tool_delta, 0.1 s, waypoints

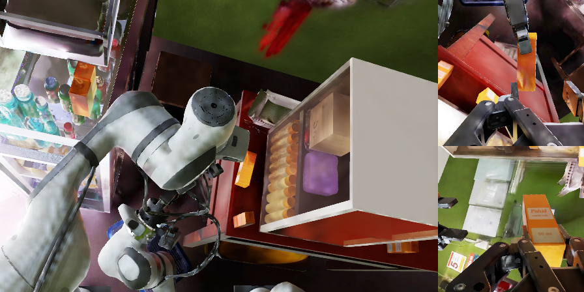R 184 951 243, 58 -44 69, 33 90 30, 32. L 180 816 255, 15 99 6, -56 3 83, 53. Camera 1751, 26 91 32, 96 -27 0

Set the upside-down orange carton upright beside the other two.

R497479511509498493468 L500500500500500500501
